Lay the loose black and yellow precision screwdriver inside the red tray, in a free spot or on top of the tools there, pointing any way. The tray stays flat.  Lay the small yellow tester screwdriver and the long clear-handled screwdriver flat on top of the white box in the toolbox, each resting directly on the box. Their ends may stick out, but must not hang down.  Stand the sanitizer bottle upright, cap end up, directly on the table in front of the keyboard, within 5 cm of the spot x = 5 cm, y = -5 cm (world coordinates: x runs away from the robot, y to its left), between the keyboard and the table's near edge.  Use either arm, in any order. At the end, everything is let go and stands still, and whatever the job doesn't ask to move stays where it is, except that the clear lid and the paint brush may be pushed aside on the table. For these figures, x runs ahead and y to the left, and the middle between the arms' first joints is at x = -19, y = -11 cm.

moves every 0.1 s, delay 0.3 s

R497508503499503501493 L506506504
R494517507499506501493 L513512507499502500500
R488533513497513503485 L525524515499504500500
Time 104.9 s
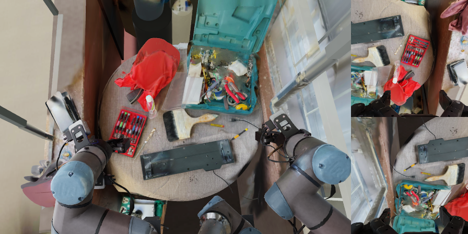C574 R586703300498588547400500496087 L451699294499587550400501498087

R483546518496519505485 L535534521498506501500
R478562524494530507480 L548547529497509501500
R473574529492539509485 L559556535496511502500
R471580531490546511480 L566564539494514502495
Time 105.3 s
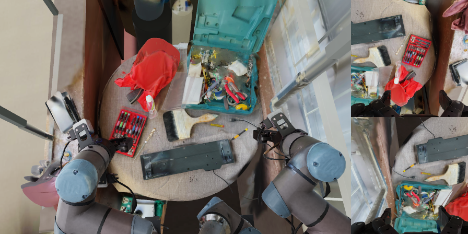C574 R585707301499589546400499501082 L454702295500587550400501499087

R470582532490551512485 L571568541494516502495
R470580531489553512481 L573570542493518503483
R470578529489554512485 L575571542492520503483
R471577528489554512480 L575572542492521503475
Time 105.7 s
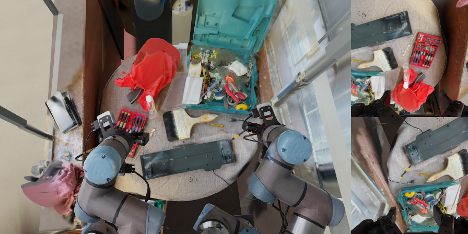C574 R579723308505592539405493530067 L467714303503588547400500508087

R471576528489554512485 L575572542492521503476
R471577528488555512480 L573575541492521503475
R470577529488555512485 L572577540492521503476
R470581530488555512483 L564584536492521503475
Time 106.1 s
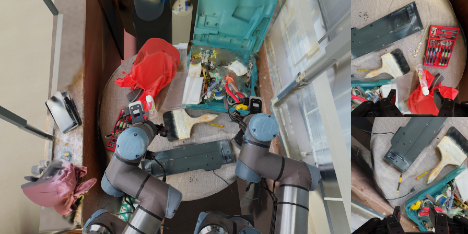C574 R572742315510596527428488569052 L485731314508591540403498524070

R470585530488555512488 L557589533492521502476
R474583526490549511491 L544596527493519502475
R478580522491543510495 L533602522493518502476
R485569515493533507500 L523598516494515502475
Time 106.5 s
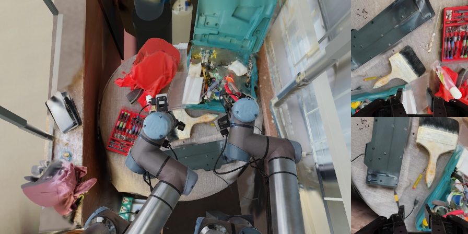C574 R566758321509599514462490592039 L500747322512594533408498539047

R490558509495525506500 L515591512495513502476
R495543505496517504500 L509576508496510501477
R497532502498511503500 L506562506497508501478
R499521501498507502500 L504546504498505500490
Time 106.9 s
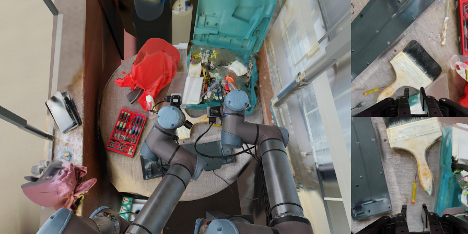C574 R560778327503600503502497600030 L511769328515596526415499553022

R500513500499504501500 L503534503499503500491
R500507500 L501522501
R500504500 L500513501
L500507500
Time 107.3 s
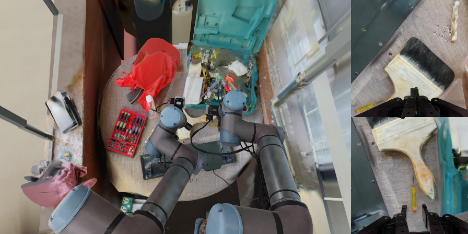C574 R559788329500600500516500599030 L513788331516596521420500560000

L500504500
L500502500
hold
hold
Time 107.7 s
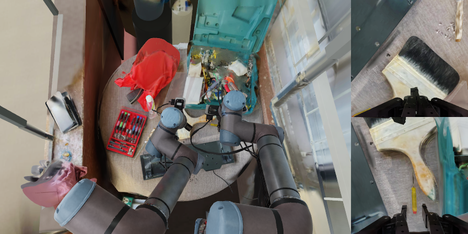C574 R559789329500600500517500598030 L514792331516596521421500561000

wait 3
R500504500 L499502500
R501509501500499500500 L499504500
R501519501500498500500 L500509500
R501527502500496500500 L500512500
R501532502500496500500 L500515500
R501535501500497500500 L500516500
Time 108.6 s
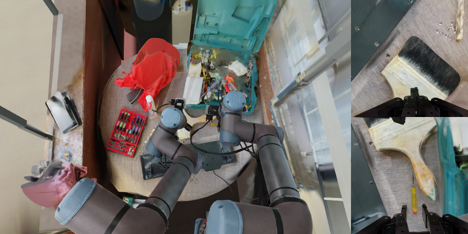C574 R559791329500600500517500598030 L513793331516597521421500561000

R501532501 L500514500
R500529500 L500513500
R500522500 L500509500
R500516500 L500507500
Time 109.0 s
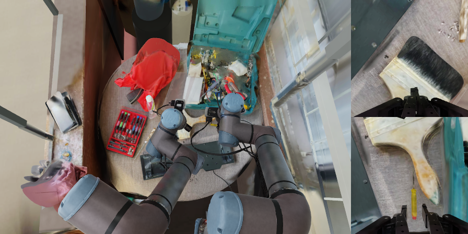C574 R559798329500600500515500599030 L513796331516597521421500561000

R500510500 L500504500
R500506500 L500503500
R500503500
hold
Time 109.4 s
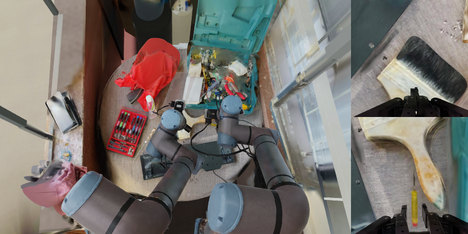C574 R559803329500600500514500599030 L513799331516596521421500561000

hold
hold
hold
hold
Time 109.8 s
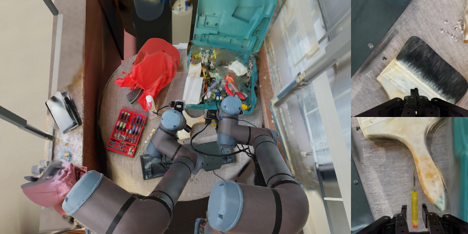C574 R559805329500600500514500599030 L513799331516596521421500561000

R500500500500500500470
R500500500500500500470
R500500500500500500470
hold
R500500500500500500478
R500500500500500500488
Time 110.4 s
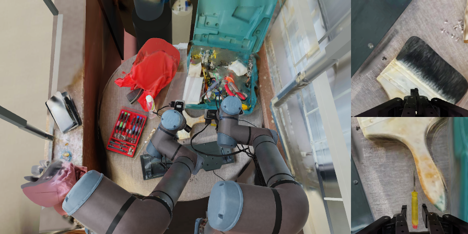C574 R559805329500600500514500599026 L513799331516596521421500561000

R500499500500500500488
R500498500500500500488
R500498500
R500498500
R500498500
R500498501
hold
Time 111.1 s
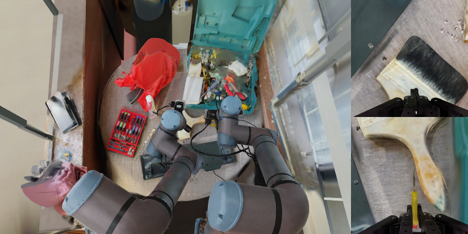C574 R559805329500600500514500599011 L513799331516596521421500561000

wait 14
L500501500
hold
hold
hold
hold
L500502500
L500502500
L500502500
hold
hold
hold
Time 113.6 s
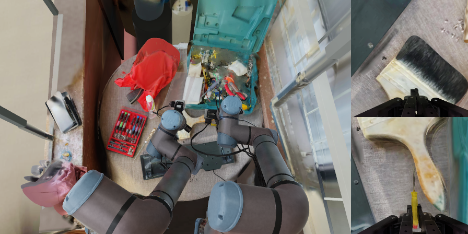C574 R559804329500600500514500599011 L514799331516596521421500561000

R502500499 L499500499
R504500499
R509500498
R513499497 L499499499
R517499496
R521498495 L499498499
R521498495 L499498499
R521498496 L500498500
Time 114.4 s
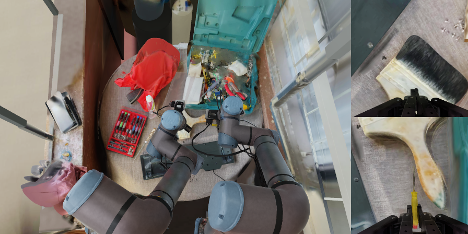C574 R560804329500600500514500599011 L514799331516596521421500561000

R518499497 L500497500
R515499497 L500497500
R511499498 L500497500
R508499499 L500497501
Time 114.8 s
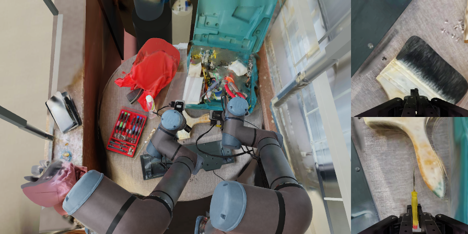C574 R566804328500600500514500599011 L513799331516597521421500561000

R505499500 L500497501
R503499500 L500498501
R502499500
R502499500
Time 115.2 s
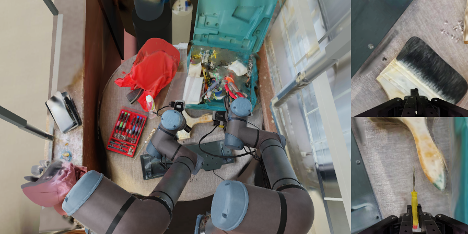C574 R568804327500600499514501599011 L513799331516597520421500561000

hold
L500501500
hold
hold
hold
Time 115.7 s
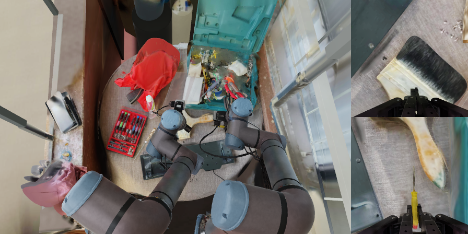C574 R569804327500600500514500599011 L513799331516596521421500561000

hold
R499490500 L500493500
R499480500 L500483499
R499460500 L500465499
R499444502 L501447500499499500500
R489429513500489500490 L500427500497492501500
R480418524500479500490 L500411500495486502500
R466431539500465500490 L494401503492479503514
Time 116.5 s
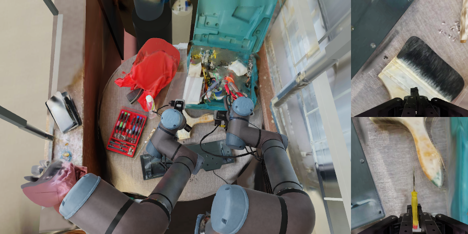C574 R569799327500600500514500599011 L513795331516597521421500561000

R456447551500454500490 L488395506490473503513
R450466557500447501490 L467410517488468504528
R447482560499443501490 L447425527487465504528
R446491561499441501490 L428452536487464504531
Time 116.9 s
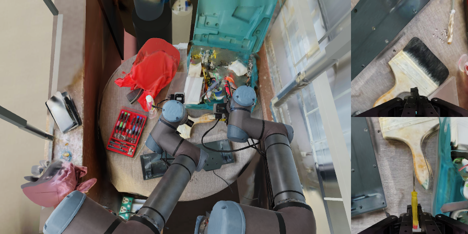C574 R565782332500600500499500600011 L513776332513598518415501553000

R445497562499440501490 L416473543487464504530
R444499564499439501490 L417490543488469504533
R442501565499439501490 L421498541490473503531
R444503564499444501490 L434502534492480502528
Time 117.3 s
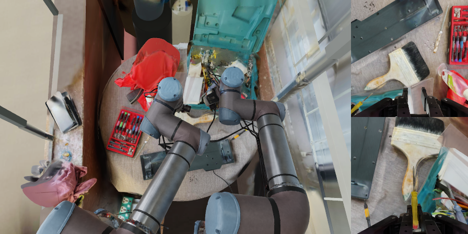C574 R554776346500600499455500589011 L503758338505599511404502527028

R446506561500450500490 L446503528494485502526
R455511551500461500490 L460503520496490501512
R463516541500471500490 L471503514497493501510
R475518528500481500490 L482502509498496501500
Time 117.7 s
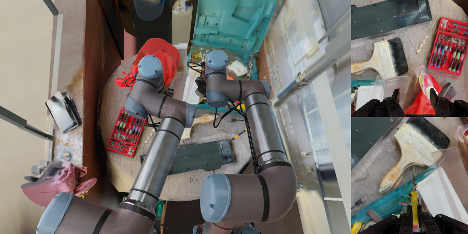C574 R542776360500600499421500561011 L486756347501600503400501505058

R484518517500489500490 L489501505
R491514509500494500490 L494500503
R495510505 L497500501
R497506502
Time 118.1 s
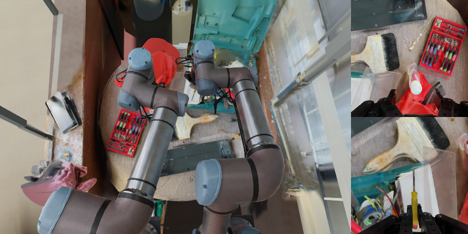C574 R532779373500600499405500532011 L476757352500600500400500497070

R498504501
R499502501
hold
hold
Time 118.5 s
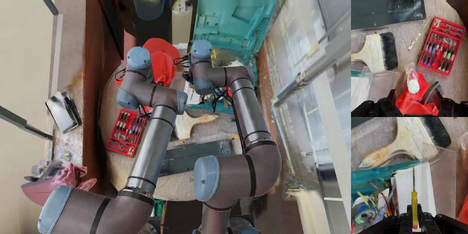C574 R530781374500600499404500529011 L475757352499600499400499496070

hold
hold
hold
R500501499
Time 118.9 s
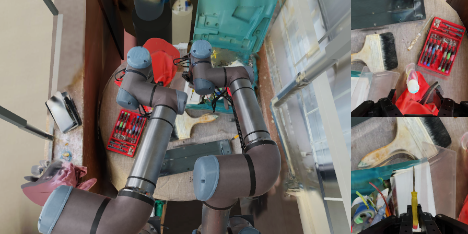C574 R530782375500600499404500528011 L475757352499600499400499496070

R501503499
R501507499
R502511499499500500490
R502514499
R502515499
R502514499
R501513499
R501510499
R501508499
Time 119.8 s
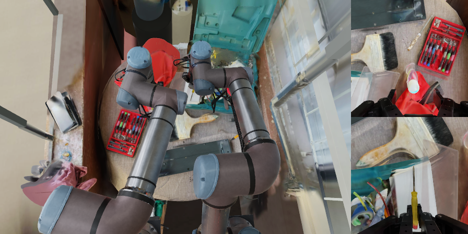C574 R530784375500600498404500528011 L475757352499600499400499496070

R501505499500500501514
R501503499500500501508
R501502499500500500508
R501501499499501500508
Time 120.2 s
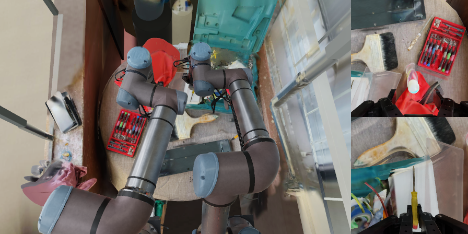C574 R530787375500600498404500528011 L475757352499600499400499496070

R500501500500501500507
hold
hold
hold
